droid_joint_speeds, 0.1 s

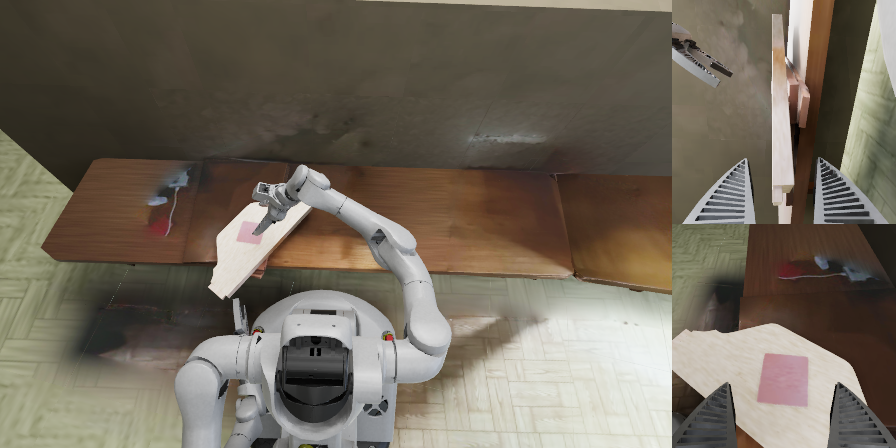R joints 15 -3 -65 -77 17 -62 52, 515 243 194, 4 57 -82, 100 -7 0, 107. L joints 113 0 5 -101 76 12 52, 235 302 50, 96 27 -5, -4 -6 -100, 71. Camera -99 -22 1349, 46 -1 -89, 2 -100 2

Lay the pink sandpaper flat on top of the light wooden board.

done
